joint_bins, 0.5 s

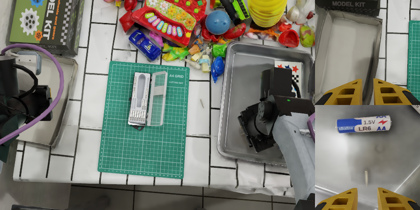R joints -1 97 57 -50 0 63, 278 -231 40, 0 0 -100, -90 -44 0, 17. L joints 5 69 57 -49 0 0, 290 259 172, 48 5 -88, 10 -100 -1, 8. Camera 143 -13 849, 21 2 -98, 10 -99 0

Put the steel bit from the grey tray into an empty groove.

125 131 124 139 128 128 46 129 128 128 128 129 129 20
